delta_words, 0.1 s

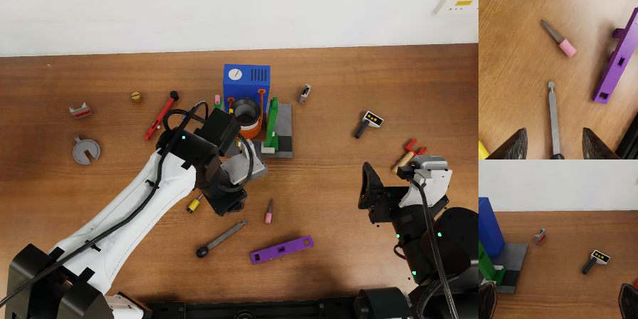R 268 508 187, -2 33 95, 100 1 2, 79. L -7 648 166, 36 93 -11, 52 -29 -80, 41. Camera 787, 1 93 37, 100 -1 0

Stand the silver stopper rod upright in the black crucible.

R left 3 down 14 near 1 tipnear 2 ccw 2 close 1 L left 5 down 13 near 23 tipaway 1 ccw 1 tipleft 14 close 1
